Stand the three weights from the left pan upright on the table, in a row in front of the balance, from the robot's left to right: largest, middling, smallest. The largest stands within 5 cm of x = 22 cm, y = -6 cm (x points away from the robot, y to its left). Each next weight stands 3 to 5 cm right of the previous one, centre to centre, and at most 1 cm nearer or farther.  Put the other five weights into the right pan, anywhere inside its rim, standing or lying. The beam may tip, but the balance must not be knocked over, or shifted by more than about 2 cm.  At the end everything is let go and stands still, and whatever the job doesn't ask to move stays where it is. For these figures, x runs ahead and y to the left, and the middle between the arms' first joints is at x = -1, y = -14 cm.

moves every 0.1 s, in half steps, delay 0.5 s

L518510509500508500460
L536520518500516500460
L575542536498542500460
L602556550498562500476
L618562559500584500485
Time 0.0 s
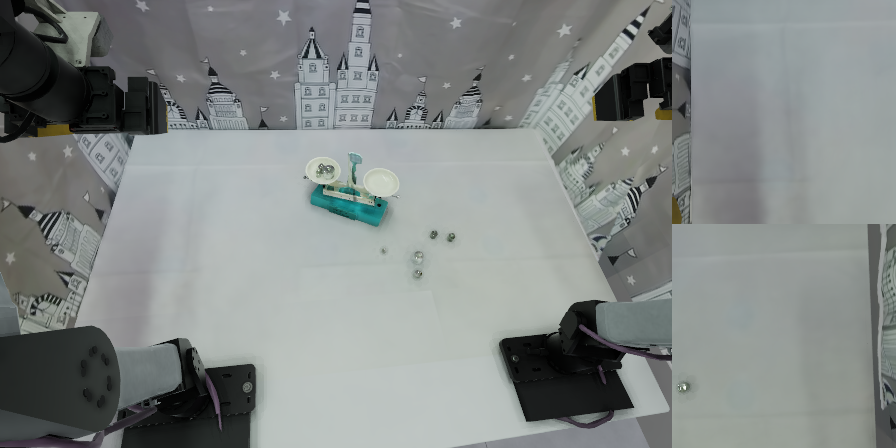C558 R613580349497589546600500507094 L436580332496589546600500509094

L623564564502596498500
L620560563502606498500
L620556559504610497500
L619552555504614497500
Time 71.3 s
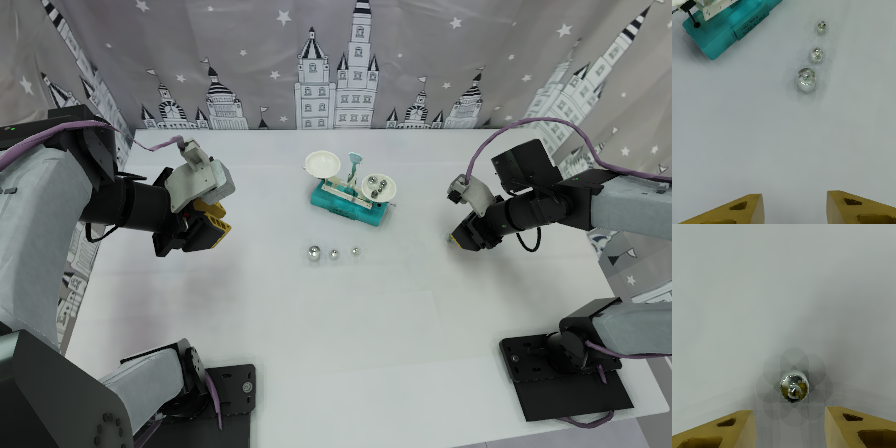C558 R572649336470592527570502571026 L467611317564572528541499409025

R498512502
R500510498
R501510496
R501512494
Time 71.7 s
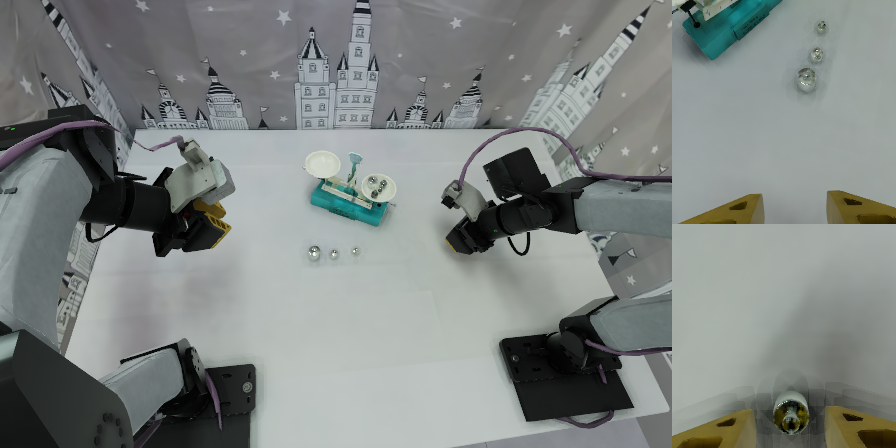C558 R571652338469591529570501571026 L467611317564572528541499409025

R503512493
R501510496
R502506498
hold
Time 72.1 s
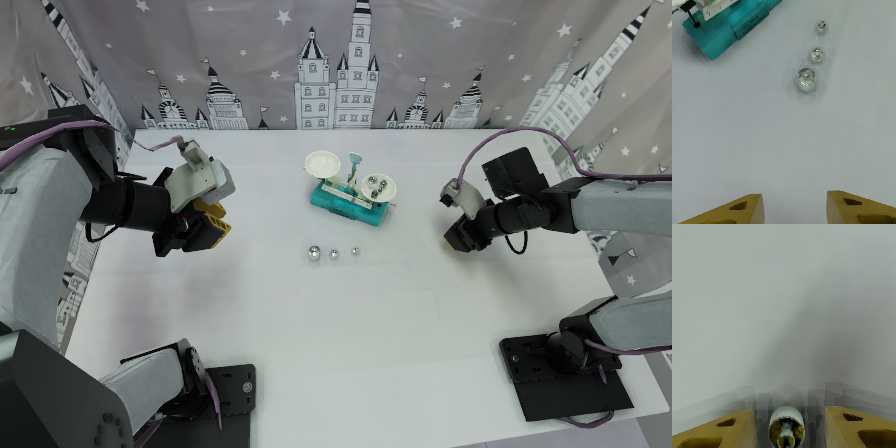C558 R570652339469590530570501571026 L467611317564572528541499409025

hold
hold
R500500500502500498474
R500500500500500498474
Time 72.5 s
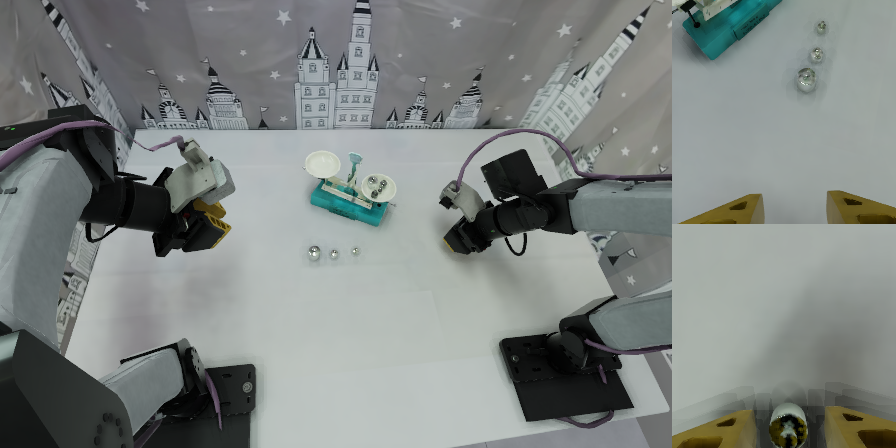C558 R571653338469591528570501571026 L467611317564572528541499409025

R502500500500500498487
R502500500500500498487
R502500500500500498487
hold
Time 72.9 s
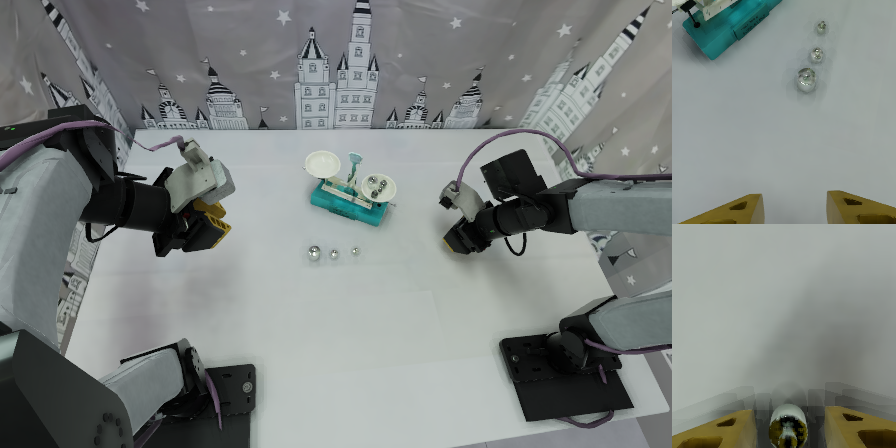C558 R571653339469591529570501571014 L467611317564572528541499409025

hold
R500486500
R500472500
R481438505
R460404513
R427376527505502503490
R414370529503506504490
R407378524498508500490
R406392522493512497490
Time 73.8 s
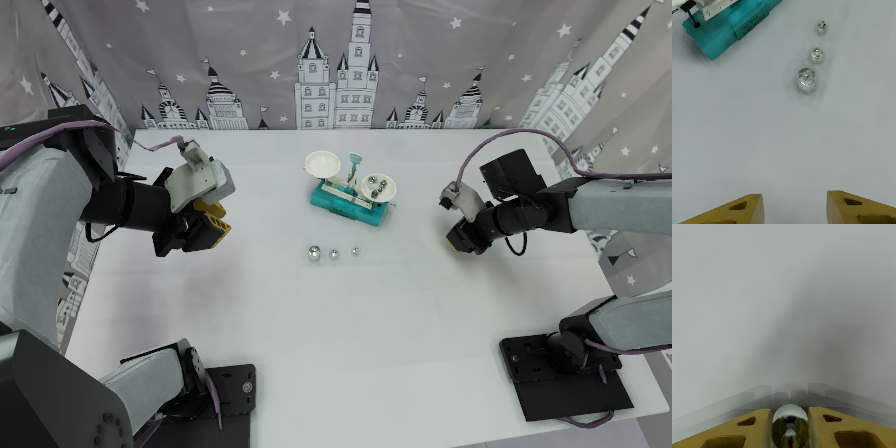C558 R571652338471592527570501571013 L467611317564572528541499409025

R415422523491512493490
R423444525493512493490
R443498524493512493490
R455538524495510495490
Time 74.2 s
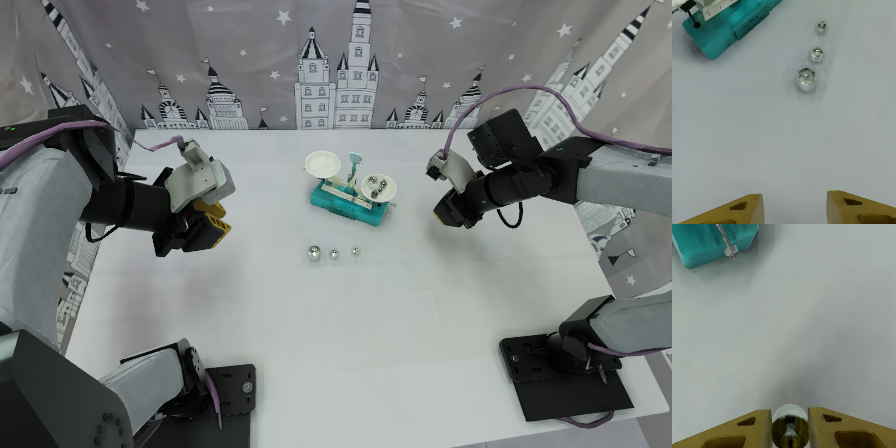C558 R552628345467589531568500573013 L467611317564572528541499409025

R475562519495508497490
R480558524500506500490
R483540521505504505490
R485530519507504505490
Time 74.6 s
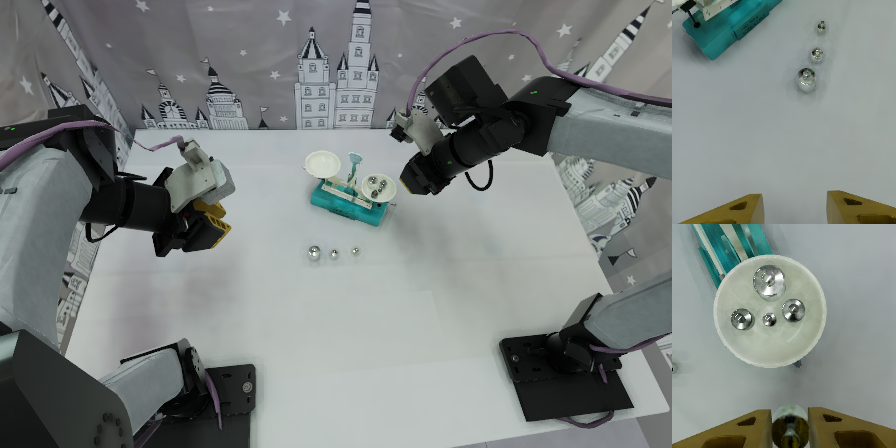C558 R538620349468590530570500572013 L467611317564572528541499409025

R487518516507502505490
R489512516505502505490
R492506512505502503490
R495506509
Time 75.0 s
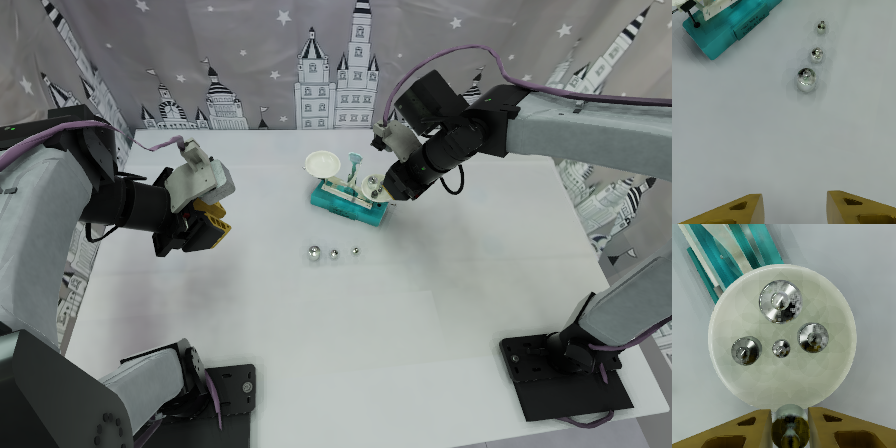C558 R536630350473592527571501570013 L467611317564572528541499409025

R497504507
R497504507
R497504507
R497504505
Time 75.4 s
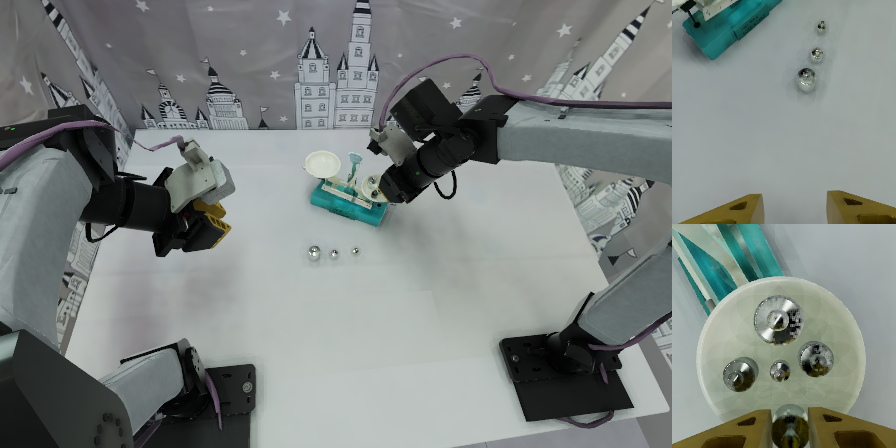C558 R535633351472592529572501569013 L467611317564572528541499409025

R499504504
hold
hold
hold
hold
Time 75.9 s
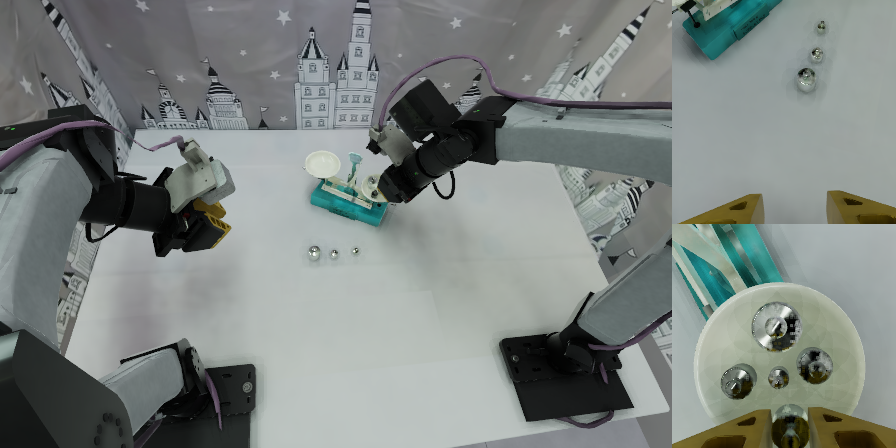C558 R535633352472591529572500569013 L467611317564572528541499409025

hold
hold
R500500500500500500514
R500500500500500500508
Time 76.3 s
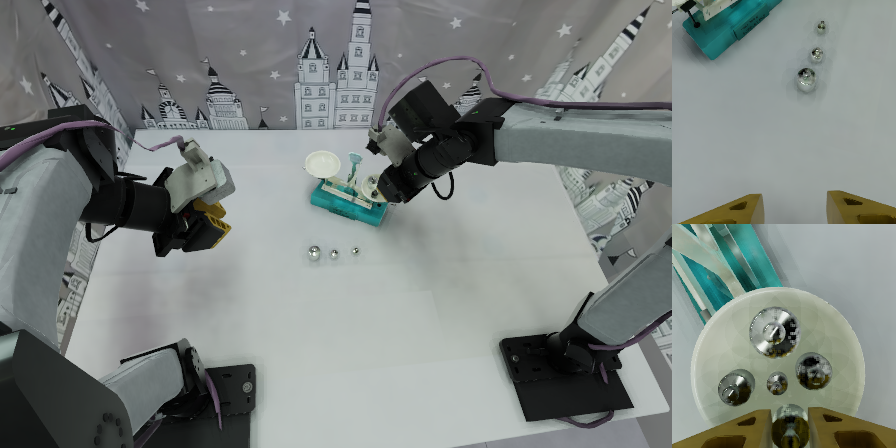C558 R534633352471591530572500569013 L467611317564572528541499409025

R500500500500500500506
hold
hold
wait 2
R503484495
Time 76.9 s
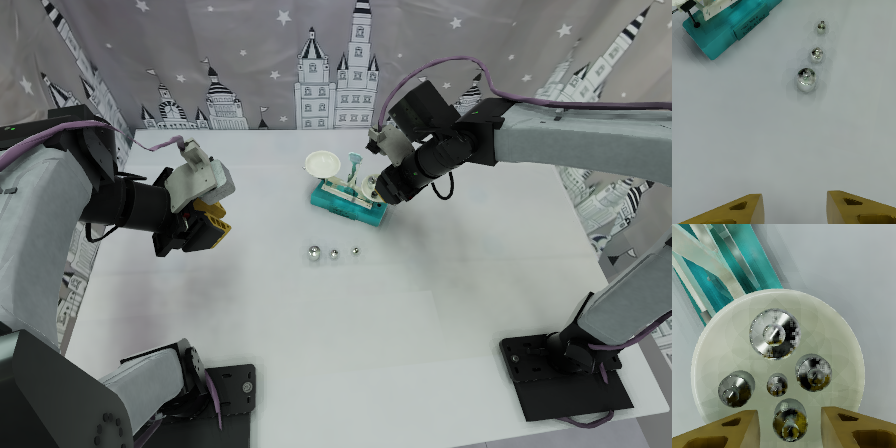C558 R534633352471591530572500569021 L467611317564572528541499409025

R507468493
R527430469
R544392450
R554366436503500506500
R557364431505498505500
R551398441
R542432450
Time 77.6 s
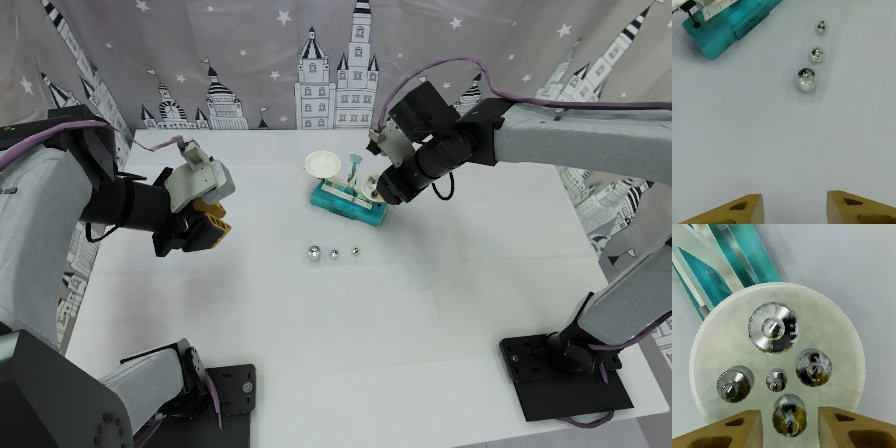C558 R536633351473592528572500569021 L467611317564572528541499409025

R527462467
R517474479
R508474488
R503472495
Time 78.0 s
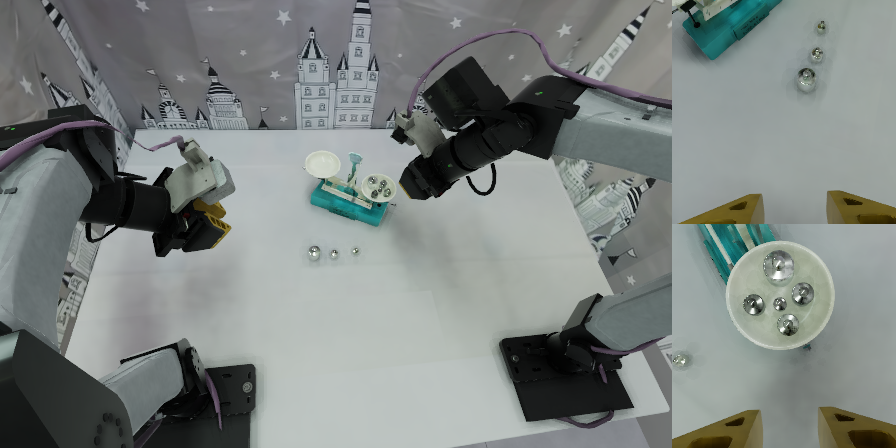C558 R543615342470590531572500569021 L467611317564572528541499409025

R502470498
R500470498505500505500
R500472498505500505500
R500480498
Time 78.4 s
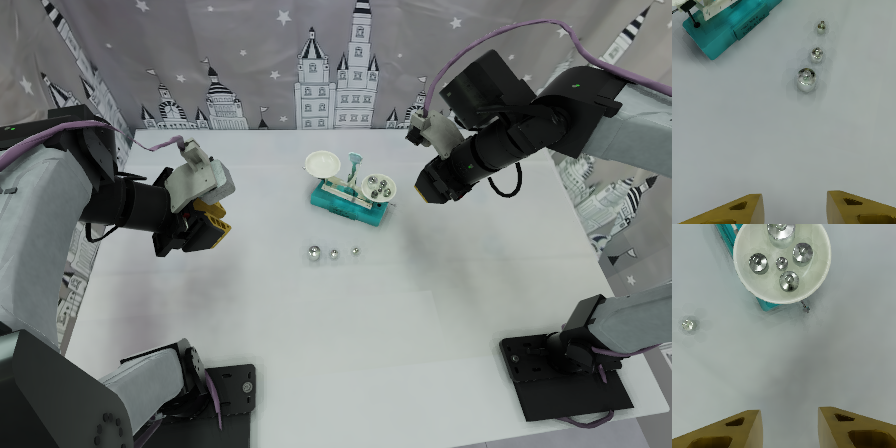C558 R546614339473592528572500569021 L467611317564572528541499409025

R500492500
hold
hold
hold
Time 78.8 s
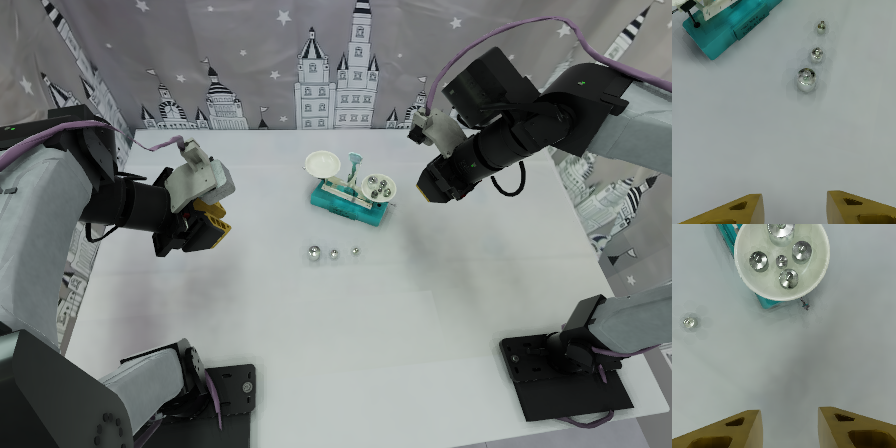C558 R546611338471591529572500569021 L467611317564572528541499409025

hold
hold
hold
hold
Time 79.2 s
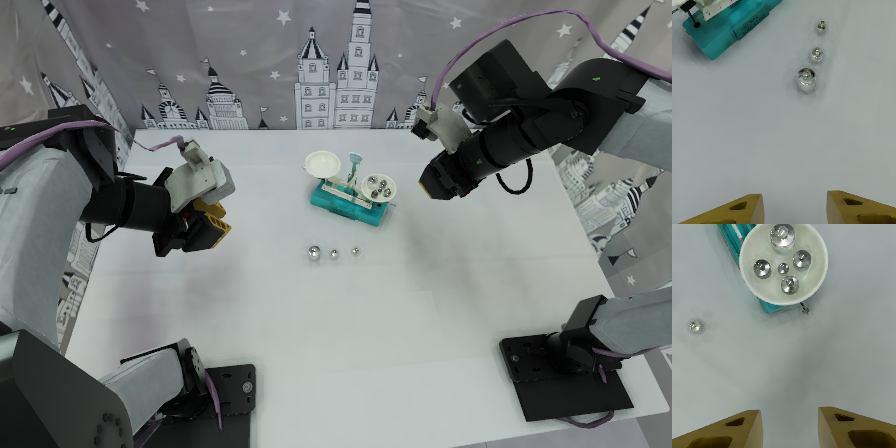C558 R547609338471591530572500569021 L467611317564572528541499409025

hold
hold
hold
hold
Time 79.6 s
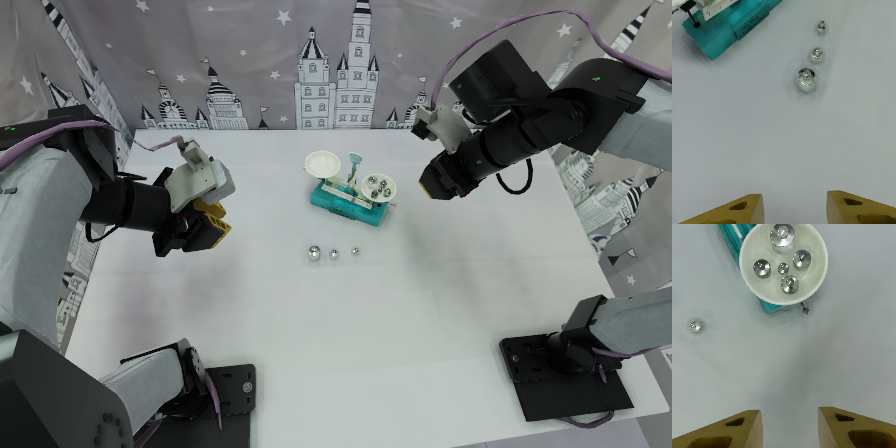C558 R547609338471591530572500569021 L467611317564572528541499409025

hold
hold
hold
hold
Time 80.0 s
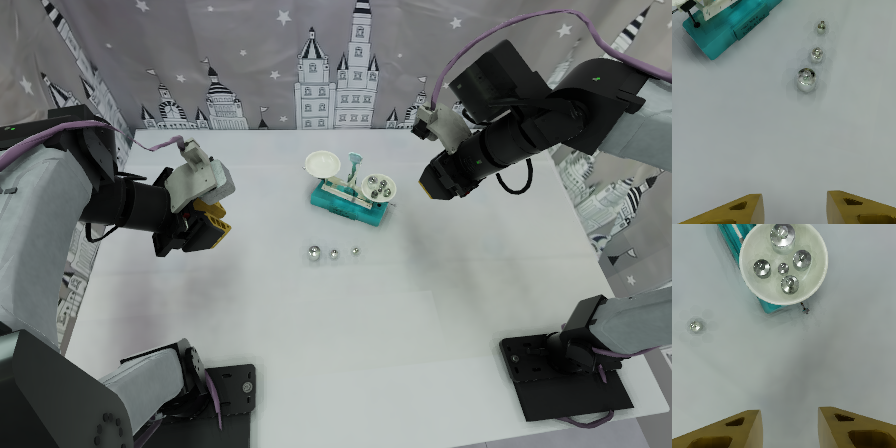C558 R547609338471591530572500569021 L467611317564572528541499409025

hold
hold
hold
hold
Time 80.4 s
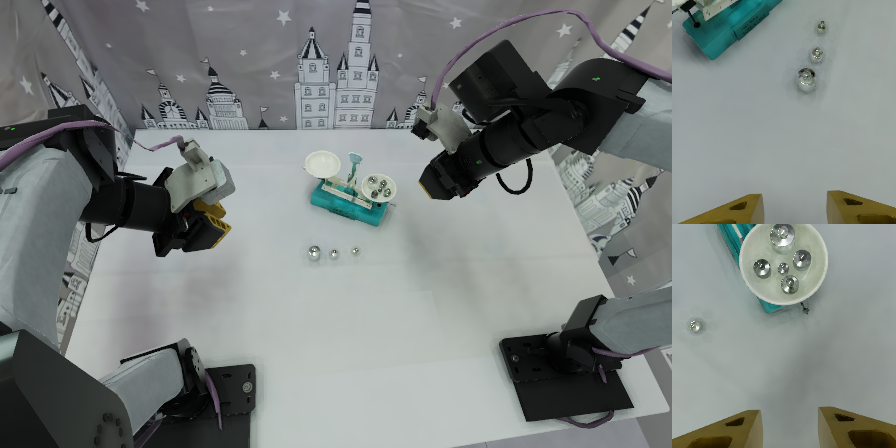C558 R547609338471591530572500569021 L467611317564572528541499409025

done
